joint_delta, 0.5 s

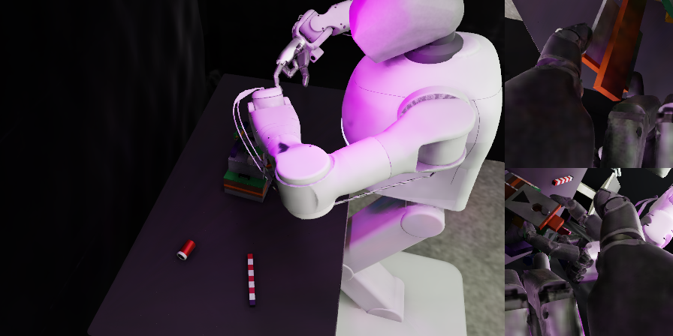R joints 28 -83 55 115 -58 26 3, 339 -183 246, -33 71 -62, -93 -14 33, 67, tips -58 -55 203, -56 -134 202, -28 -77 98, -6 -78 91, 12 -85 82. L joints 89 -34 -8 101 -97 21 2, 371 -62 178, -18 -18 -97, 69 -72 0, 50, tips -52 68 198, -52 129 199, -26 79 99, -6 81 93, 13 87 83. Camera 227 890 994, 16 -67 -72, -97 -22 0

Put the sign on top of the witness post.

R500500500500500500500503t500500500i500500500 L498500500502501498494505t499499500i500500500
